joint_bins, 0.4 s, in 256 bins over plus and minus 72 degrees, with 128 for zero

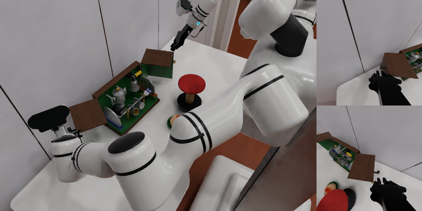R joints 79 51 -21 92 51 4 -110, 440 -251 178, 45 26 -85, 49 -87 0, 15. L joints -35 -54 -28 -61 17 -26 78, 500 360 173, 63 -33 -70, -48 -88 -1, 15. Camera 6 583 849, 34 -56 -76, -85 -53 0

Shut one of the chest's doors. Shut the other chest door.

124 129 132 126 124 127 126 58 129 125 124 131 134 127 125 59
